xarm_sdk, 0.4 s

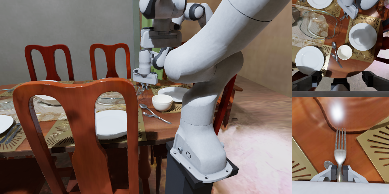R 445 -99 16, 0 0 -100, 100 -10 0, 11. L 220 225 327, 1 -2 -100, -74 -68 1, 78. Camera -32 1017 465, 36 -84 -40, -92 -39 0
right.set_servo_cartesian([444.7, -99.3, 16.0, -179.9, 0.0, 84.3])
right.set_gripper_position(124)
left.set_servo_cartesian([220.5, 225.4, 327.0, 179.7, -1.3, -47.5])
left.set_gripper_position(850)

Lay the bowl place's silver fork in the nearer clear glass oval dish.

right.set_servo_cartesian([444.9, -98.2, 59.5, -179.9, -0.1, 83.8])
right.set_gripper_position(0)
